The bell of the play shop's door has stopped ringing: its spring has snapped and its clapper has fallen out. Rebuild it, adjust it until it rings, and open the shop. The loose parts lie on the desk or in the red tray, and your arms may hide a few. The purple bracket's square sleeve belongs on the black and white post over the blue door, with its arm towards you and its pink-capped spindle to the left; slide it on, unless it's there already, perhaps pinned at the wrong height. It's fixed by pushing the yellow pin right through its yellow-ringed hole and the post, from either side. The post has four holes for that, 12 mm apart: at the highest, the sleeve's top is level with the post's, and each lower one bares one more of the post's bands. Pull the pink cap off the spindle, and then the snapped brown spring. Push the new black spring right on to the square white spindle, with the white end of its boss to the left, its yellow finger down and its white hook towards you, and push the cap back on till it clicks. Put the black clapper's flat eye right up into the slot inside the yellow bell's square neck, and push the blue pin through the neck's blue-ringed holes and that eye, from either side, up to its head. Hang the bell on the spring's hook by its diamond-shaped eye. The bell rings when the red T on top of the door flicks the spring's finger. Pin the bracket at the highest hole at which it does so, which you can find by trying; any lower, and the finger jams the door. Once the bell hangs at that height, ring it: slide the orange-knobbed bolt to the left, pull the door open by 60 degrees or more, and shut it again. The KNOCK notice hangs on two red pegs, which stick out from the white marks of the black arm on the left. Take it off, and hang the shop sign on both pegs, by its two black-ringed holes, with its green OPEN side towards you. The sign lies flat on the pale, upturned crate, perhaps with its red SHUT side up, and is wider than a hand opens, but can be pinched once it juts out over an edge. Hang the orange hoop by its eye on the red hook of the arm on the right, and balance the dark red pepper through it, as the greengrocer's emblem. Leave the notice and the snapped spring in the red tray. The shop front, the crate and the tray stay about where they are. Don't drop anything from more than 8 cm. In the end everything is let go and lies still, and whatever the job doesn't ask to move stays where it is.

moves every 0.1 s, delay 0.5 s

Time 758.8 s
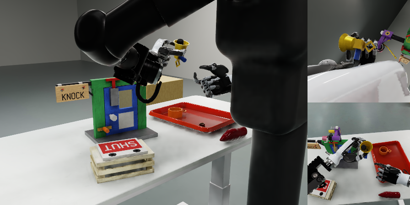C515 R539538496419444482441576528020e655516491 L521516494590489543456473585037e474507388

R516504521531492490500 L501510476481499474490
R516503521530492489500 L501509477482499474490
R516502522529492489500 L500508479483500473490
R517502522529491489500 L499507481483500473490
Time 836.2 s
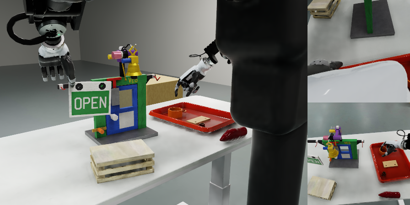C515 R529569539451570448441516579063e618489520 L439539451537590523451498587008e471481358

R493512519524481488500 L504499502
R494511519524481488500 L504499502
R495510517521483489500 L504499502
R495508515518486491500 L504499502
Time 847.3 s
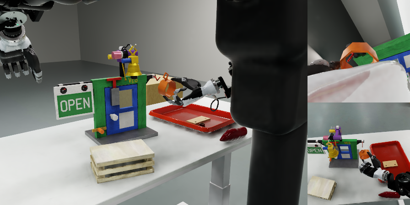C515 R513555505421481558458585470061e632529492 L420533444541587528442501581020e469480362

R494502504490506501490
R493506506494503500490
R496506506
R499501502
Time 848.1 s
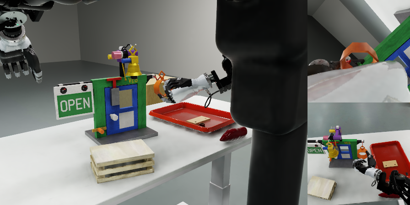C515 R509554505436505577447569451061e625535481 L420533444541587528442501581020e469480362

R500502502500500501490
R499504503500499502490
R499506505
R498506507
R497505507e497496511
R497504506e497495511
R497505507503499500490
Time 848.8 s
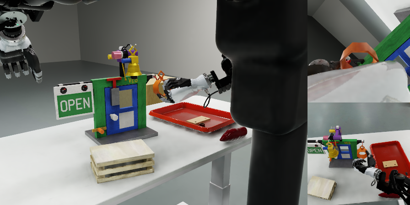C515 R508554505436504576446568451061e625535482 L420533444541587528442501581020e469480362

R496505507504500501490
R496506507504500502490
R495505505503500502490
R496506506503500502490
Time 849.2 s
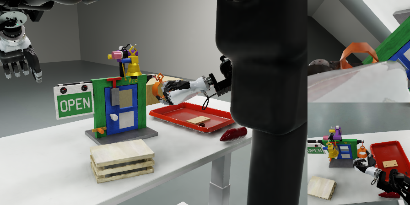C515 R508556507435504576446568450061e624535483 L420533444541587528442501581020e469480362

R495505506503500502490
R496505505503500502490e495497507
R497503503503500502490e496497507
R499503503504500502490
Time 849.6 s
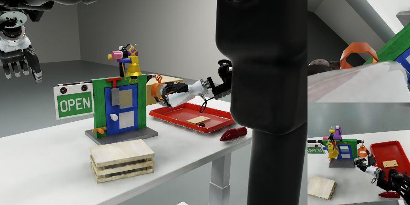C515 R506558510435499576445569454061e623534485 L420533444541587528442501581020e469480362

R499503503504500502490
R498504502504499502490
R497503502504499502490
R499502501
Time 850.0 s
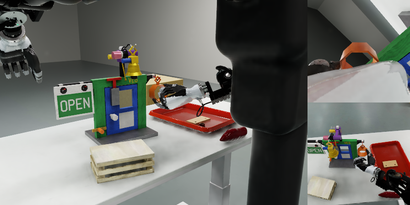C515 R505560512435494576442569456061e621534486 L420533444541587528442501581020e469480362

hold
hold
hold
R500501501500500500519
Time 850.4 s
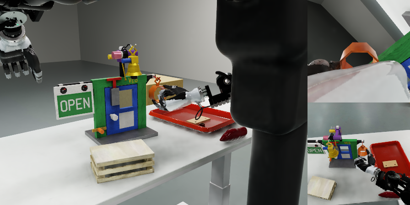C515 R504561513435488575440570460061e620533487 L420533444541587528442501581020e469480362

R500501501500500500519
R500501501500501500515
hold
hold
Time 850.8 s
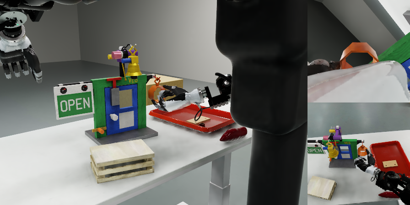C515 R504562513435486575440570461061e619533487 L420533444541587528442501581020e469480362

hold
hold
hold
hold
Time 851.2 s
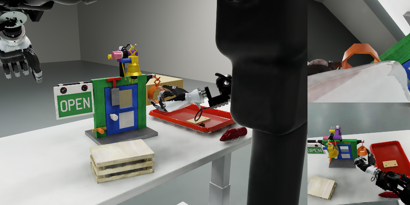C515 R504562513436486575440570461069e620533487 L420533444541587528442501581020e469480362

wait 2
R506501493
R512502486
R519503482504498498500
R524503483509496497500
R527502489518494495500
R527500495525492493500
R528499498528491491500
R529499498529491491500
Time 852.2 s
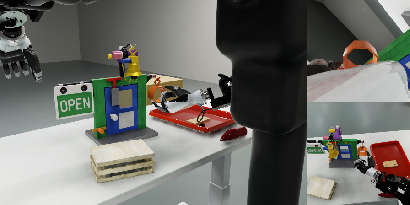C515 R507562509435485575440570462069e623534486 L420533444541587528442501581020e469480362

R529500497529490490500
R529500498529490489500
R528499499529491489496
R527498499529491490500
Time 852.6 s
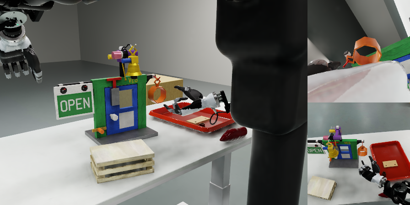C515 R517562505427471562449583479069e632531488 L420533444541587528442501581020e469480362

R527500499529490489500
R528501500529490489500
R528502500529491489500
R528504499529491488500
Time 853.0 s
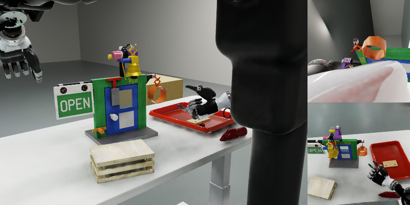C515 R528562504415461535462592511069e641523495 L420533444541587528442501581020e469480362

R529507499529490488494
R530508500529490488494
R531510499528489487495
R530511498527488487500
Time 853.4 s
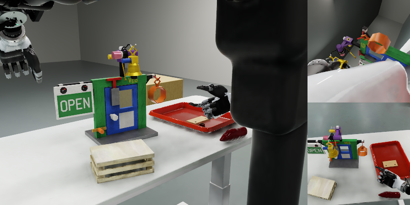C515 R539563503406465506471585544069e648513499 L420533444541587528442501581020e469480362

R532513499527488487500
R533515498527488486500
R536519497526488485495
R537521496525488485495e510488496
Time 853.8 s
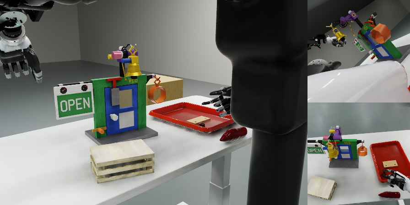C515 R551566503403485480475564573064e653505502 L420533444541587528442501581020e469480362

R539525496525488484500e510492494
R542529495524488484500
R536528497520490485500
R531528500517493487500
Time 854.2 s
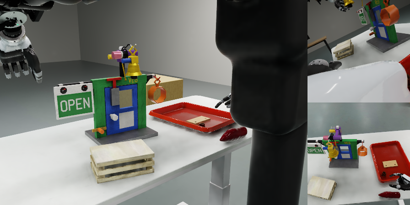C515 R564571501409515462469536588061e656497504 L420533444541587528442501581020e469480362

R521520501512495491500
R515515499507497493500
R506506501504499497500
R502502501
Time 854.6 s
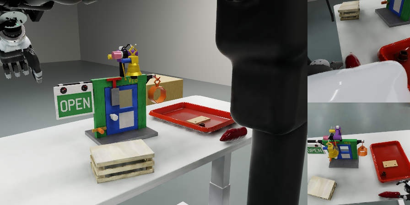C515 R579581500424549457457511590057e660494501 L420533444541587528442501581020e469480362

hold
hold
hold
R496504499
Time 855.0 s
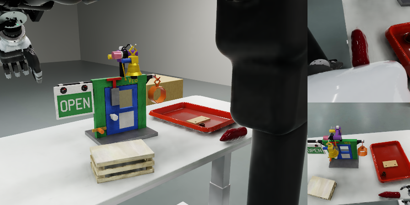C515 R587588500434564461451502587057e663496498 L420533444541587528442501581020e469480362

R491508497500499500500
R488510494
R487510494e501517488
R488509494e503517485
R492510493
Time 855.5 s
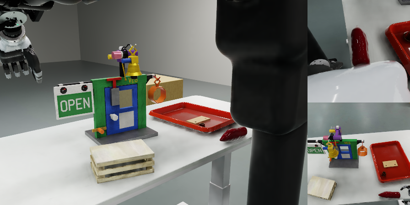C515 R587588500434565462451502587057e663497497 L420533444541587528442501581020e469480362

R496506496499500500460
R498501498500500500460
R499500500500500500470
R499499500500500500471
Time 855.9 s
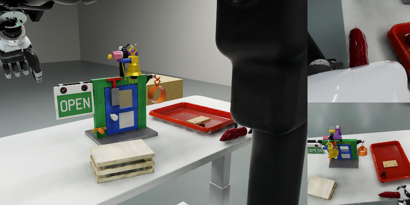C515 R582592498434565461450501586057e662502495 L420533444541587528442501581020e469480362

R499499500500499500471
R499499500500499500471
hold
hold
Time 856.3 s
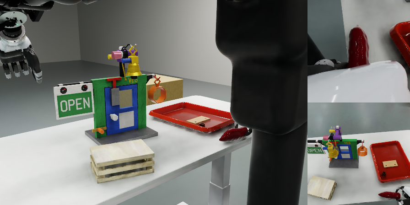C515 R581594497435565461450502587033e662505493 L420533444541587528442501581020e469480362

hold
hold
R500490500
R500481501
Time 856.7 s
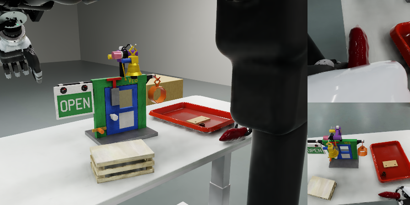C515 R581594497435565461450502586033e662505493 L420533444541587528442501581020e469480362

R493477500493503502490
R485477497486505504490e508492495
R475479494478507506490e504501494
R472484489471510506490
R468484489469510507490
R466483491470510508490
R468485493470509507490
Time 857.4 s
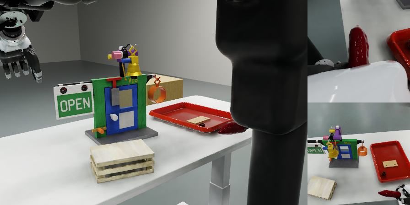C515 R578587496432560458452508587033e663501494 L420533444541587528442501581020e469480362

R469486493469509507490
R471486495470510507490
R472487494469509507490
R473489493469509507490
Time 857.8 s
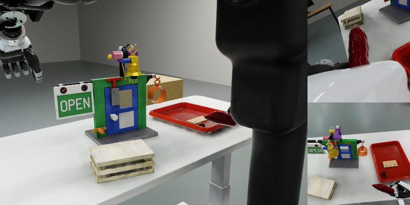C515 R567581492421534448463541583033e663503493 L420533444541587528442501581020e469480362

R473489494469509507490
R474490494469509508490
R475491496469509508490
R476492495469510508490
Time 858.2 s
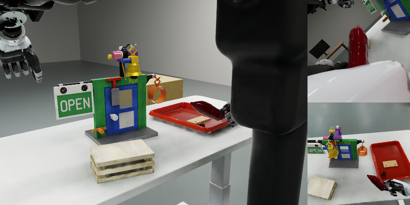C515 R556575488412502452467572562033e658510493 L420533444541587528442501581020e469480362

R476492496469510508490
R477493495468510508490
R478494495469510508490
R478494495469510508490
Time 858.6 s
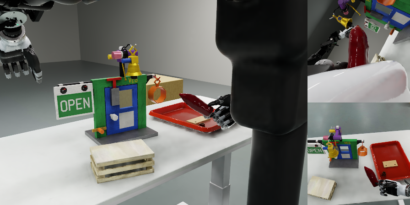C515 R545570485408473470465589528033e653518490 L420533444541587528442501581020e469480362

R478494495469511507490
R480495496473509506490
R482497498478507506490
R484499506487505504490
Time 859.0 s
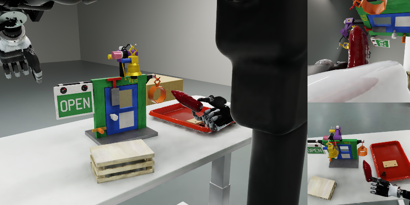C515 R535566484410455501456589492033e646527485 L420533444541587528442501581020e469480362

R486500511494502501490
R491499509
R496499502
hold
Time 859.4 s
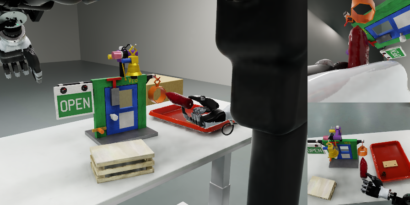C515 R527563483417453532444575465033e640533477 L420533444541587528442501581020e469480362

hold
hold
hold
hold
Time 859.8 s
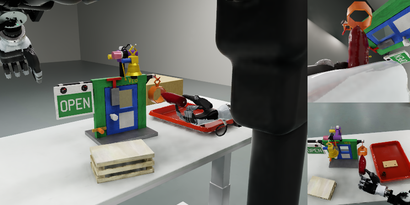C515 R522563486420455539441571461033e635535476 L420533444541587528442501581020e469480362

R496501504
R492501509499500501490
R489499513
R489499514
R489499517e486496518
R488499518e485495520
R488499519
R489499518
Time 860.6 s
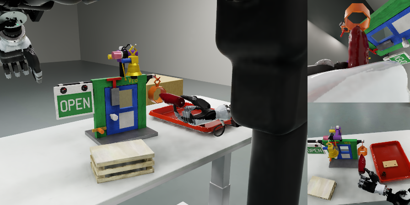C515 R520563488420455539441570460033e632535477 L420533444541587528442501581020e469480362

R488498518
R488498518
R487498518e481493516
R487498518e480492517
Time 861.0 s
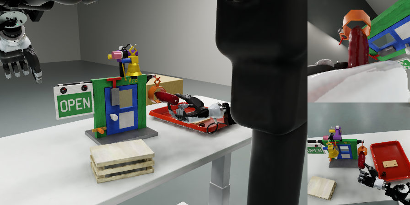C515 R516563494420455539441570460033e627535482 L420533444541587528442501581021e469480362

R491501514
R494503509
R497502503
R498499501
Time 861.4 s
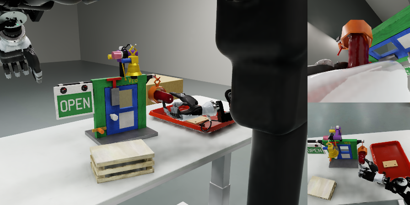C515 R511563502420455540441569459033e620533486 L420533444541587528442501581021e469480362

hold
hold
hold
hold
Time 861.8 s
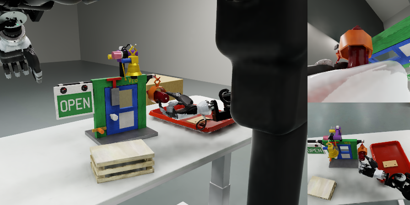C515 R508564506420455539441570460033e615532490 L420533444541587528442501581021e469480362

hold
hold
R500499501500500500540
R500500501500500500540
R500500500500499500538
R501501500500499500515
R500500500500500500507
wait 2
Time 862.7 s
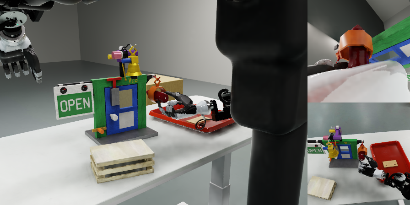C515 R508564506420455539441570460047e615532490 L420533444541587528442501581021e469480362

hold
hold
hold
hold
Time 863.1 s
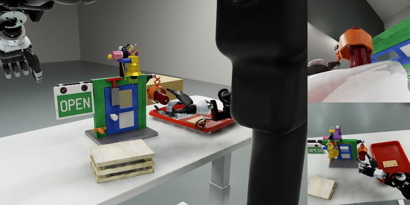C515 R508564506420454539441570460072e614532490 L420533444541587528442501581021e469480362

hold
R502502495
R503504490
R506503486
R510500485
R512499485e516498504
R513500486e515497505
R512499486
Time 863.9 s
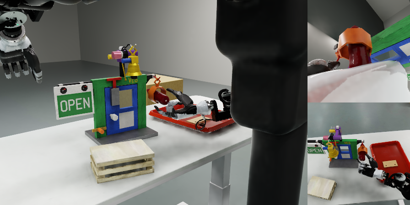C515 R508564505420455539441570460072e615532489 L420533444541587528442501581021e469480362

R512499486
R514499482
R515500480
R519501473
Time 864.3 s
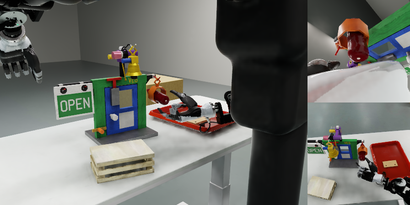C515 R511564499420455539441570459072e620532489 L420533444541587528442501581021e469480362

R522501468
R519501473
R514500481
R507500491
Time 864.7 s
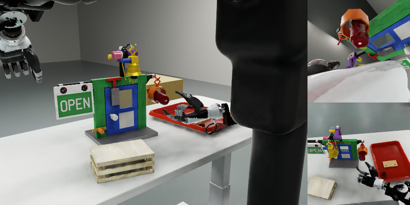C515 R516564492420454538441570460072e626532488 L420533444541587528442501581021e469480362

R503500497
hold
hold
hold
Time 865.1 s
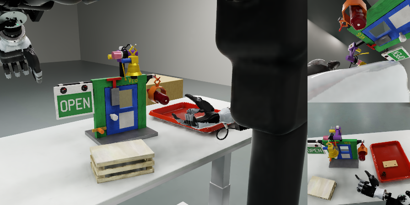C515 R523564481420455538441570460072e633532484 L420533444541587528442501581021e469480362

hold
hold
hold
hold
